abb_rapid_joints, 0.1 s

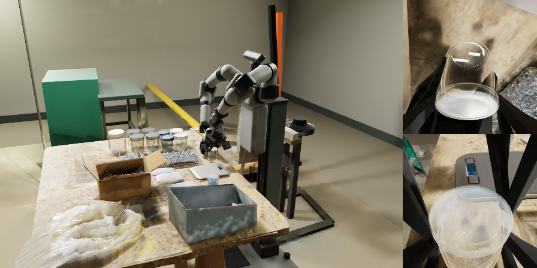R joints -34 63 -91 -106 19 -31 -15, 222 -18 31, 8 95 -32, 100 -8 1, 55. L joints -88 33 -112 -123 -99 -28 -16, 222 -15 71, 10 -33 -94, 95 30 -1, 55. Camera 917 1698 831, -32 -88 -34, -94 34 0
T_ROB_R: MoveAbsJ [-34.1,63.0,-90.6,-106.3,19.4,-31.2,-15.0], vmax, fine, tool0;
T_ROB_R: g_MoveTo 54.6;
T_ROB_L: MoveAbsJ [-87.8,32.6,-111.9,-123.0,-98.7,-28.4,-16.5], vmax, fine, tool0;
T_ROB_L: g_MoveTo 54.6;

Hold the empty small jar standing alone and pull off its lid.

T_ROB_R: MoveAbsJ [-34.1,63.1,-90.5,-106.3,19.4,-31.1,-15.0], vmax, fine, tool0;
T_ROB_R: g_MoveTo 43.7;
T_ROB_L: MoveAbsJ [-89.5,33.6,-111.4,-124.4,-97.8,-29.0,-16.0], vmax, fine, tool0;
T_ROB_L: g_MoveTo 45.3;
